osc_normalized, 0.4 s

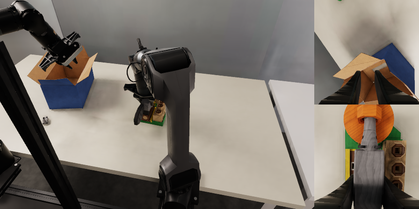R 331 -129 89, 28 -2 -96, -8 -100 0, 34. L 294 137 249, 47 -8 -88, -75 48 -45, 21. Camera -316 -294 630, 75 15 -64, 20 -98 1

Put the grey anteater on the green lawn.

[0.021, -0.038, -0.005, 0.001, -0.007, -0.188, 1.00, -0.224, 0.095, -0.143, 0.195, -0.034, -0.022, 0.49]
